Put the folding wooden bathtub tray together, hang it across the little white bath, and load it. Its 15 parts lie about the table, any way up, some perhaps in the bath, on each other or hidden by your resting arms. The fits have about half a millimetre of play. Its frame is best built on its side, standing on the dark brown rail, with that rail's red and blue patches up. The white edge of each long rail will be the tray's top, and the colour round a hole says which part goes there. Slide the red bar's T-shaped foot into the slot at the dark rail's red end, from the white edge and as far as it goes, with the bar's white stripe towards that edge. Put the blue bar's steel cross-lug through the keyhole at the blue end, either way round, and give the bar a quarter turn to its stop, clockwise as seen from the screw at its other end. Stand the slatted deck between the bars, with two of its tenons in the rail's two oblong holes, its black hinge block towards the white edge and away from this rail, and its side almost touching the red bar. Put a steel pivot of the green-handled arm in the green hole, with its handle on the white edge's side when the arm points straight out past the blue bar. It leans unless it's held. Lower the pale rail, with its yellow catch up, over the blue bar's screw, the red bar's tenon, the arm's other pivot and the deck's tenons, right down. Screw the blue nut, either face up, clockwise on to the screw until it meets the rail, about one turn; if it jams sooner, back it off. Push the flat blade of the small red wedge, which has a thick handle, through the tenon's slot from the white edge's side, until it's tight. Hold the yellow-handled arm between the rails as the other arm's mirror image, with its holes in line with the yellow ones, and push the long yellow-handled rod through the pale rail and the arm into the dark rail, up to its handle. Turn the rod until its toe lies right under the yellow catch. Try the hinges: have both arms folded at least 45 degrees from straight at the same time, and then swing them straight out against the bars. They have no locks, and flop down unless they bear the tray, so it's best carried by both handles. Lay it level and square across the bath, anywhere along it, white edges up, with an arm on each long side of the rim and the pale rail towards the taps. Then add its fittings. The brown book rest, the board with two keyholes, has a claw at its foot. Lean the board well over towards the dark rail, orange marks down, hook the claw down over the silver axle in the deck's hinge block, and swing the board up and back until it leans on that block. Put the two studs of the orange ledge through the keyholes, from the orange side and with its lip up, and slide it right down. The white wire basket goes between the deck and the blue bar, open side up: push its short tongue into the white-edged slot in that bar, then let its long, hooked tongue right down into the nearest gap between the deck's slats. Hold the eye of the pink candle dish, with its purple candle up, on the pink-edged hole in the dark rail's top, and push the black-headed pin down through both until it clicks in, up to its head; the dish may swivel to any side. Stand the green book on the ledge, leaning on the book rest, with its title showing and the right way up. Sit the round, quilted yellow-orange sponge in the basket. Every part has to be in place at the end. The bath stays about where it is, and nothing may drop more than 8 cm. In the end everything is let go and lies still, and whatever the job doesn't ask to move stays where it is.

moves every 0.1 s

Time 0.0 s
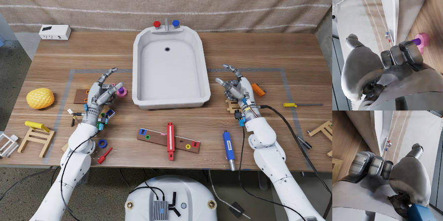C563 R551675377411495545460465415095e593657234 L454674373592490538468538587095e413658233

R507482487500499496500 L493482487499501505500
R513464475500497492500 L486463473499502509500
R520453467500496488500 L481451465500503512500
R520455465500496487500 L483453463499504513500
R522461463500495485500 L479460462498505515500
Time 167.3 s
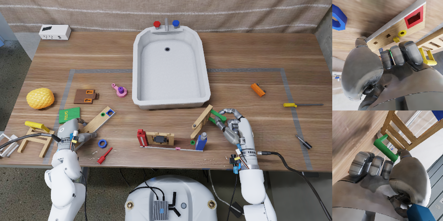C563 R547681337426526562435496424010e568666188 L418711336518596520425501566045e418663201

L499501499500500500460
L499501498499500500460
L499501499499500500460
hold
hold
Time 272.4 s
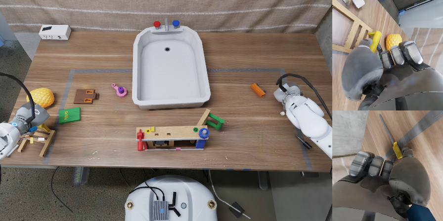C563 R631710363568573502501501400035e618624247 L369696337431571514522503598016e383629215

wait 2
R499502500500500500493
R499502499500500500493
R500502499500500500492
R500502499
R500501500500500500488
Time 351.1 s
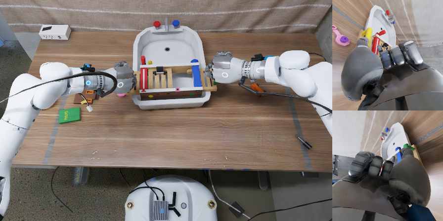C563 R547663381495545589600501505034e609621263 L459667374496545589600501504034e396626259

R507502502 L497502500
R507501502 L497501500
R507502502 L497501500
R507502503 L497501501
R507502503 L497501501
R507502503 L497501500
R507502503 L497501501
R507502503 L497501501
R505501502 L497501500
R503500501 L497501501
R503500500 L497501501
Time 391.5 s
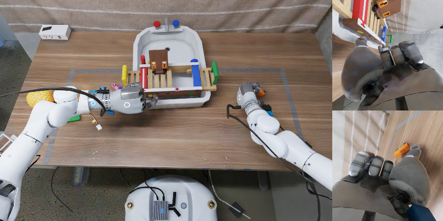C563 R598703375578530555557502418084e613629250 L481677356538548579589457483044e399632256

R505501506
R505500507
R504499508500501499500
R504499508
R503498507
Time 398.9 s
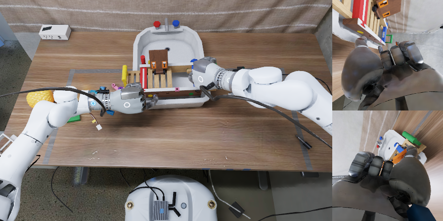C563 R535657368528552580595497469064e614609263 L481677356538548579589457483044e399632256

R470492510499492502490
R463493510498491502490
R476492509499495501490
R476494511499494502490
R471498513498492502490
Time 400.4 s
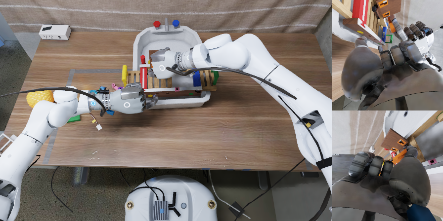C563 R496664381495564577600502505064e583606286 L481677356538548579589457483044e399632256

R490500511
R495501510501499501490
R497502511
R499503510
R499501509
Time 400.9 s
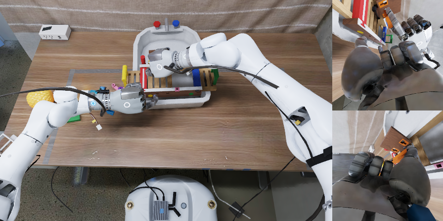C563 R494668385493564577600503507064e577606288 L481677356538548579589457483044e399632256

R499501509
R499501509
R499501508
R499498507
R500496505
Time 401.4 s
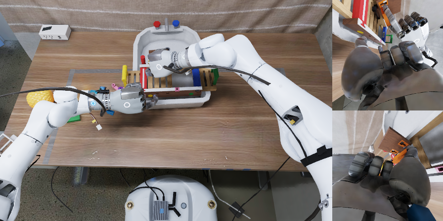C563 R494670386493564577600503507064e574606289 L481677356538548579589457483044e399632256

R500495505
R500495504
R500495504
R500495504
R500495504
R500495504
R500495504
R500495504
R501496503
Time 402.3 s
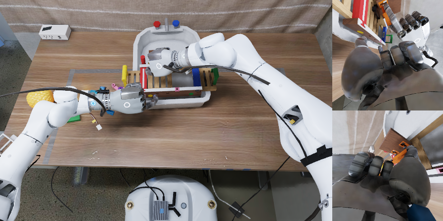C563 R494669387493563577600503507064e574606289 L481677356538548579589457483044e399632256

R501497502
R501498501
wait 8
R499499503502500500490
R498498505505501501490
R498499504504501501490
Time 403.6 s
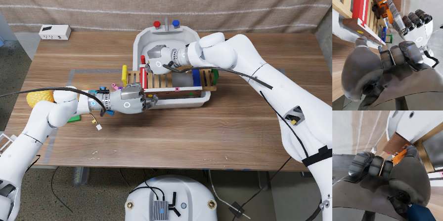C563 R493667389493559580600504506064e575607288 L481677356538548579589457483044e399632256

R500504499
R500504499
R500503499
R500503499
R500503499
R500503499
R500503499
R500502499
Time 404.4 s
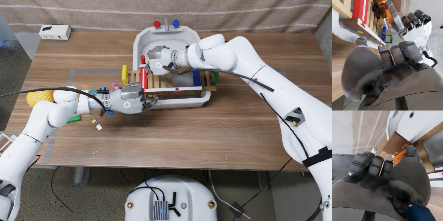C563 R493668389493559580600504506064e576607288 L481677356538548579589457483044e399632256

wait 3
R500501500
R500502500499500500490
R500502500
R500501500
R499501501
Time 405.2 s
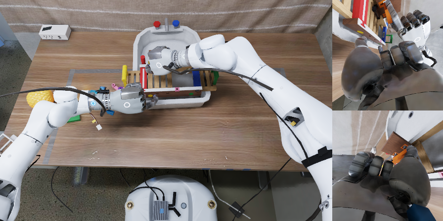C563 R494668389493560580600504506064e575607288 L481677356538548579589457483044e399632256

hold
R499500502
R499500502
R499500503
R499500503
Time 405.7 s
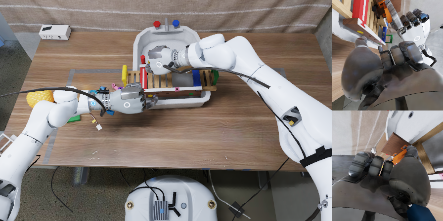C563 R493669390493560580600504505064e574607288 L481677356538548579589457483044e399632256

R499501502
R499501502
R500501502
R500501502
R499501502
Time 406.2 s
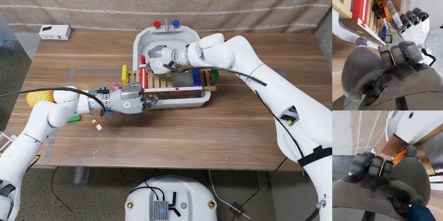C563 R493669391493560580600504506064e573607289 L481677356538548579589457483044e399632256

R499501503
R500501502
R500500502
hold
hold
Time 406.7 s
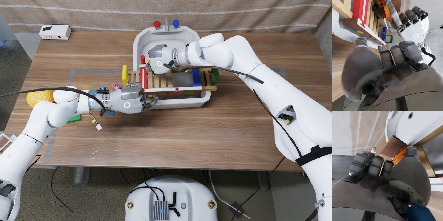C563 R494670392493560580600504505064e572607289 L481677356538548579589457483044e399632256

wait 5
R499502499
R500505499
R500507498
R500509497
R501509496499501499490
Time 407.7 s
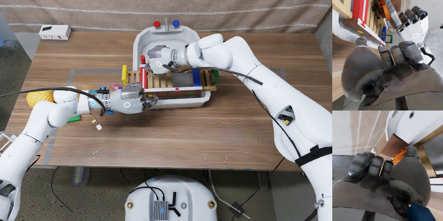C563 R493670392493559580600504506064e571607289 L481677356538548579589457483044e399632256

R502509496
R502510496
R502510496
R500500500500500500490
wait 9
R501500500498500500490
hold
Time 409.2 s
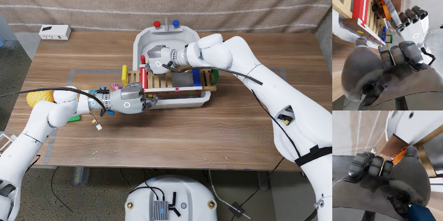C563 R493670392493560580600504505064e571607289 L481677356538548579589457483044e399632256

R502500500498501499490
hold
hold
R500497501
R500497501
R500498501
R500498501
R500498501
R500498501
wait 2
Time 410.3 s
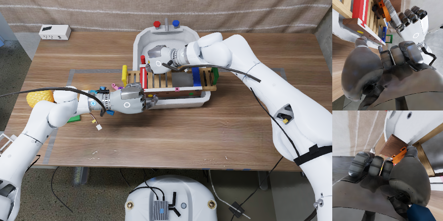C563 R493670392495561579600503505064e570606289 L481677356538548579589457483045e399632256

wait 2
R500500500
R500501499
R500502499
R500503498
R501505498
R501507497
R501508497
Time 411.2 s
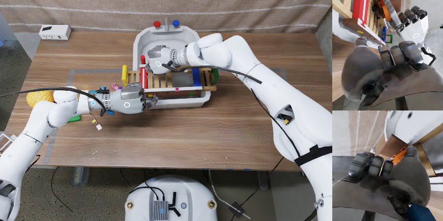C563 R493671392494561579600503505064e571607289 L481677356538548579589457483045e399632256

R501508496
R501506497
R501505498
R501505498
R501505498
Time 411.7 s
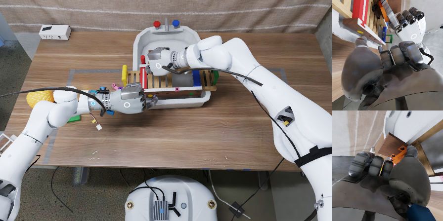C563 R493672391494561579600503505064e571608289 L481677356538548579589457483045e399632256

R501505498
R501505498
R501504498
R501503499
R500502499
R500502499
R501502499
R501502499
R500503499
R500503499
R501502499
R500502499
R500502499
R500502499
R500502499
R500502499
R500502499
R500502499
R500502499
R500502499
R500502499
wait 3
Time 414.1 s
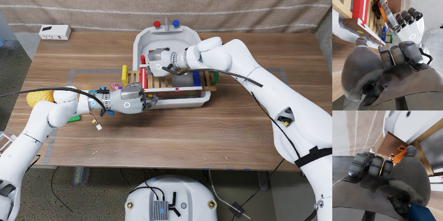C563 R493673391494561579600503504064e572608289 L481677356538548579589457483045e398632255

R500501499501500500523 L486502495497494496500
R500501499501500500523 L472503490495488492500
R500501499500500500517 L475507490496490495500
R503489492 L477508488495490495500
R504479483 L473503487494488492500
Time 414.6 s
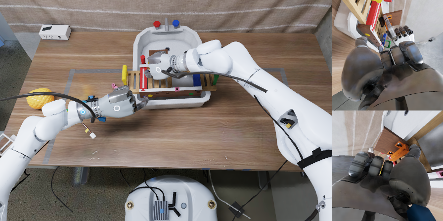C563 R493674388495562579600502504082e574609288 L472677354531551580585448499045e393633247

R503479487 L476505489496491495500
R513485487500504504500 L477507489496491495500
R523489482498508507500 L474504488494488492500
R523492485499507506500 L476506489495490494500e489492479
R526497488499509507495 L477507488495491494495e490491480
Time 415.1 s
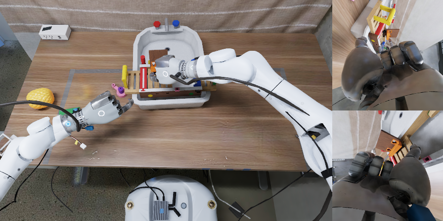C563 R500669379497563578600508497082e589613282 L459679350522555581577439520045e387631235

R529500488498512510495 L474506487494489493495
R530503491498510508500 L477508488495491495500
R530505490498510507500 L477507488495491495500
R532502489497513509500 L473505488494488492500
R529503491498511508500 L476505489495490494500
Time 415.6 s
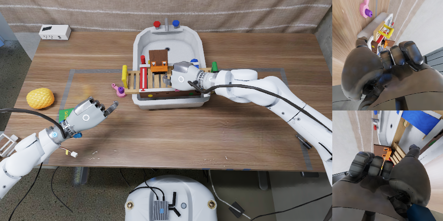C563 R512671372502566575595523477080e603620269 L446680346514560579563433539042e382627225

R530505490498511508494 L477507487495491495500
R532503488497512509494 L474505487495489493500e498497476
R530504491498511507500 L477506488495490494500e500501478
R530504490498511507500 L477506488495490493500
R532504488497512509500 L472504488495488493500
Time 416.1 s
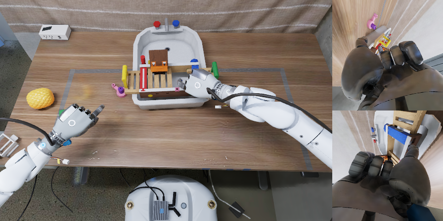C563 R526674366506571570583536457073e614623254 L432682341507566575545431557042e381625215

R530504490498510507500 L476505489495490495500
R530505489498511506494 L478506488495491494495e502502478
R532503488498513509494 L474504487494489492495e504506474
R529503490498511507500 L475503489495490493500
R529505488497510507500 L475502490495490494500
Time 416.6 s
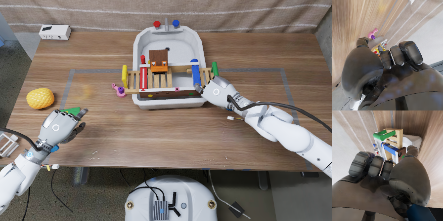C563 R539677360509574566569543442067e621622243 L421684337502572569528433569036e380624206

R531503488497512509500 L473503489495488493500
R530503490498510506500e510496477 L477504489496490494500e505505479
R529505488498510506494e509495477 L477504488495490494500e506506479
R532504488498512509494 L472502489494488492500
R528505489498510507500 L476501491496490494500
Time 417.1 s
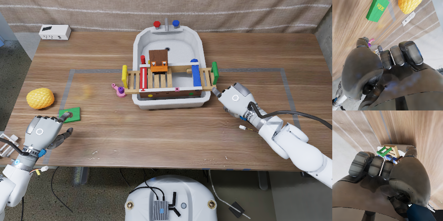C563 R554680353509579560548550427061e625617231 L407685332498579561504439579036e382625196

R528505488498510506500 L476502490496490494500
R531503488497512508500 L473503488495488492500
R528503490498510506500 L475502490496490494500
R527503489498510506494 L476502490495490494495
R531503488497512508494e504491482 L473502490494488492495
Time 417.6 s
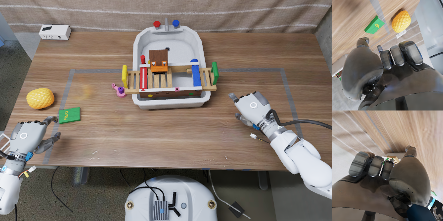C563 R566682347509583555528551419058e628611226 L396687329497584554485446583033e383625190

R527502490498510506500e502496482 L476501491496490494500
R529504488498511507500 L476501490496490494500
R534508485497513508500 L473502489495488493500
R529507487497510506500 L476502491496490494500
R528507487497510506494 L477501491496491494500
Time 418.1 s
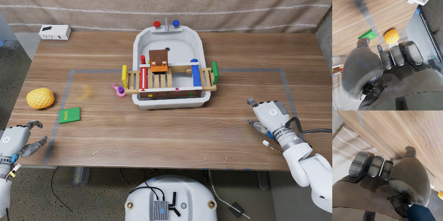C563 R580685341507586550504550413055e628609217 L383688324497589546463456582031e385625184

R531505487497512508494e500517466 L472502489495489493500
R527505489498510506500e498527462 L475501491496490494500e506506492
R531505489497512509500 L476501491496489494500e507507493
R533501490498513509500 L473500491495488492500
R530500492498511507500e494519471 L476498493496490494500
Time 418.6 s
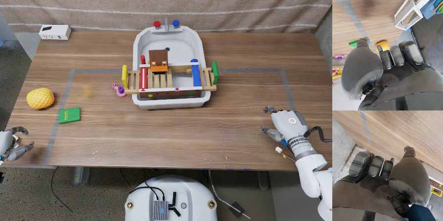C563 R594689333503590544480543412049e627617201 L369690319501593536442472576031e387627181

R529503490498511507494e492519472 L475498493497490494500
R533501491498513510494 L472501491496488493500
R529500493498511508500 L475500493496490494500
R530501492498511507500 L475499493496490494500
R532502490498513508500 L471500491495488493500
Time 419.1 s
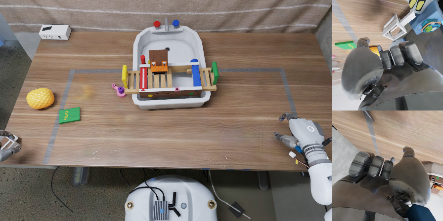C563 R607691327498592539457535416043e623623190 L357691315506596528426486566031e387628181

R529501491498511507500 L473500492496489494500
R529501491498511507500 L474500492496490494500
R534501490498513508500 L471501491495488493500
R530502491498511507500 L473499492496489495500e500506507
R530501492498511507500 L486497498499495498500e501506504
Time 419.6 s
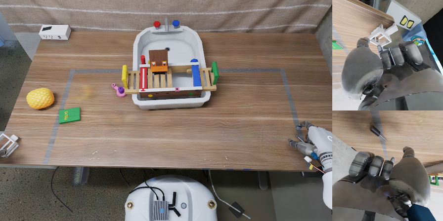C563 R620694320492593536438523425043e620626183 L344692311511597521415498553031e387629184

R533502490497512508500 L496498501
R530501492498511506500e491510490
R530500492498511506500e491511491
R530500493499512508500
R530498494499511507500
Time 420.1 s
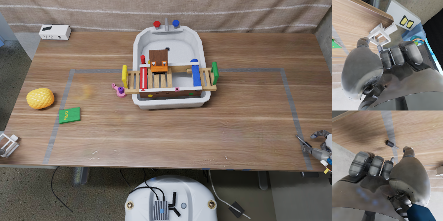C563 R633698313485593533423510437043e616630179 L344692312512597522415498552031e387629184

R519497498500506504500
R515496500500505503500
R515497499500506503500
R516497499500506503500
R513497499500505503500
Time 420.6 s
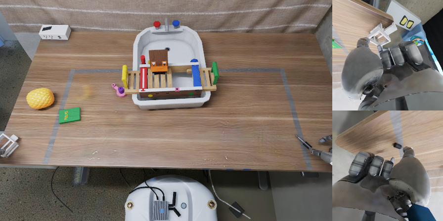C563 R640699311482593533417504445043e615631178 L344692312512597522415499552031e387629184

R512496500500504502500
R510496501500503502500
R510496501500503502500
R510497501500503502500
R510497501500504501500
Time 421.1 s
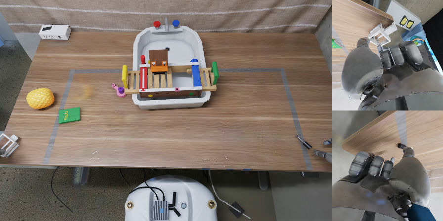C563 R643699309480592532415500448043e615631178 L344692312512597522415499552031e387629184

R507496502
R503495503
R500494504
R501495504
R501495504
R502495504
R502495504
R501495504
R502495504
R502495504
R501495504
R501495504
R502495504
R501495504
R501495504
R501495504
R501495504
R501495504
R501496503
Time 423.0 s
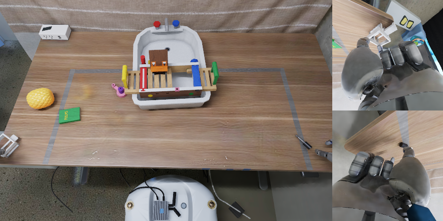C563 R645699309481592533413500450043e615632178 L344692312512597522415499552031e387629184

R501498502
hold
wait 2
R496507504500500501494 L501510505500501499500
R492513507500500501494 L502519508500502498500
R492512506 L502517506
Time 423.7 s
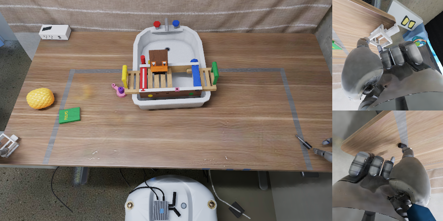C563 R643701311480592533413499450036e614633180 L344696313514597522415500553031e387630186

R493512506 L502513505
R495512506 L502512505
R494511504 L503511504
R497510503 L502510503
R499509503 L501508503
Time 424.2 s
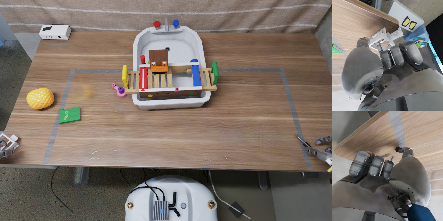C563 R641706313480592533413499450036e614635182 L345701315514597522415500553031e387632188

R499509502 L501508502
R498506502 L501506502
R499506501 L501503501
R499506502
R499506501
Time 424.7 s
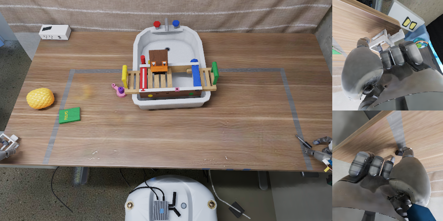C563 R641709314480592533413499450036e613637184 L345703316514597522415500553031e387633189

R499505501
R500503501
hold
hold
hold
hold
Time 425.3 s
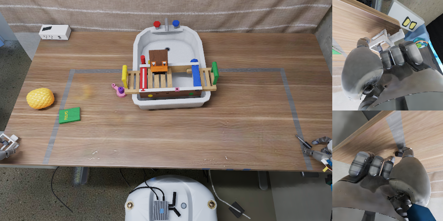C563 R641710314480592533413499450036e613637184 L345703316514597522416500554031e387633189

R500501500500501500492 L500501500500500500470
R500501500500501500492 L500501500500500500470
R499501500500500500490
R498501500500500500494
R499501500500500500478
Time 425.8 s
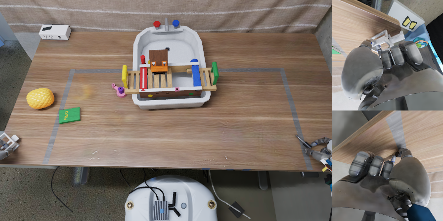C563 R641711314480592533413499451021e613638184 L345703316514597522416500554000e387633189

R499501500500500500480
R499500500500500500489
R500500499500500500489
R500500499500500500489
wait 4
R495484501501499501490 L505484500
R491468502 L510469500500501500500
R483467510501497502490 L520468506501503501500
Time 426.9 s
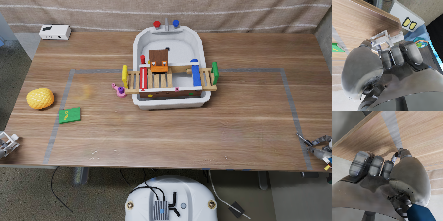C563 R638704315479592534413499450015e614636183 L348697315514597521416501554000e387631188

R476475516501494503490 L527477510501504501500
R472480519501493504490 L533484510501504500500
R480484516501496502490 L523488507
R479484517501496502490 L524489508500503501500
R474485518501494503490 L528489508500503501500
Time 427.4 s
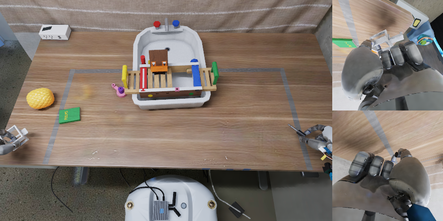C563 R627696322472590533418495443015e616635187 L361691319515597520419500558000e386630187

R470482521502493504490 L535486511501504501500
R478486516501495503490 L526490508500503500500
R477487516501495502490 L526490508500504500500
R474486518501495503490 L528488510501504501500e501504505
R469483521502493504490 L534485512501504501500e500505507
